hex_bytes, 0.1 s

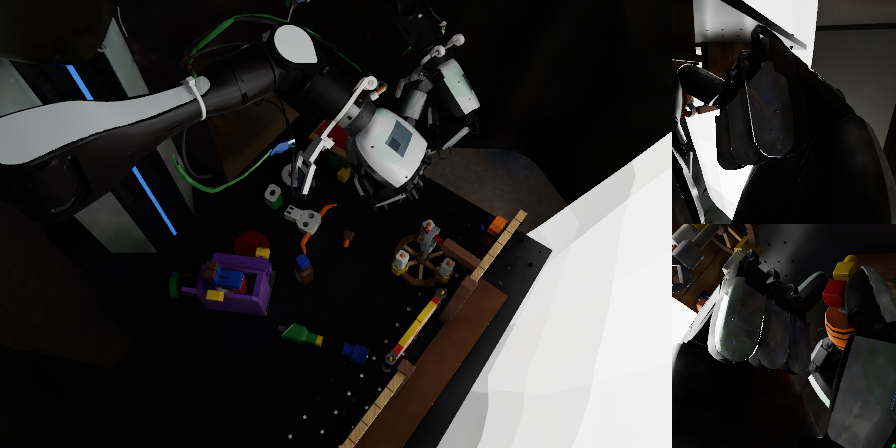R 65 588 385, 23 91 35, -82 -2 57, 14, tips 38 92 68, 39 52 72, 24 75 5, 40 72 -8, 55 71 -20. L 129 606 465, -51 36 -79, 86 24 -45, 0, tips 19 -84 76, 18 -58 77, 14 -73 18, 31 -74 7, 48 -74 -3. Camera 665, 0 88 48, 100 0 0

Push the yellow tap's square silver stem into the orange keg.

7E47FA80C8058037FBFFF800800800800800800800800800800800800800800800800800800800800800FFF800800800800800800800800800800800800800800800
